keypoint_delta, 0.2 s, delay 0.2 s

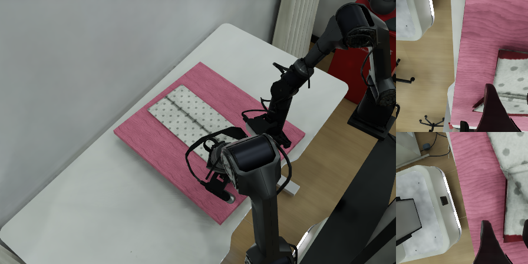R 201 1098 672, -14 93 -33, -57 20 80, 36. L 110 1095 586, 28 91 30, -80 4 61, 36. Camera 1222, -1 83 56, 100 1 0

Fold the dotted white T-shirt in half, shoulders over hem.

R500496503498498495492499501 L500500500496500503503500497
